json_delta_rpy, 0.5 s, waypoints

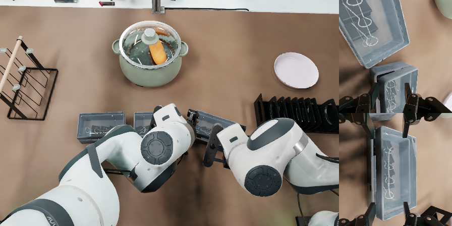R 287 -235 79, 56 -9 -82, 78 -26 57, 49. L 327 -113 85, 47 -34 -81, 78 -26 56, 48. Camera -8 2 863, 45 -4 -89, -2 -100 4

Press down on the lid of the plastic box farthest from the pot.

{"right": {"position": {"x": -14.6, "y": 2.4, "z": -14.6}, "rotation": {"roll": 2.6, "pitch": 9.4, "yaw": 0.2}, "grip": 0.55}, "left": {"position": {"x": -14.1, "y": 3.2, "z": -17.4}, "rotation": {"roll": 3.0, "pitch": 8.8, "yaw": 0.0}, "grip": 0.55}}
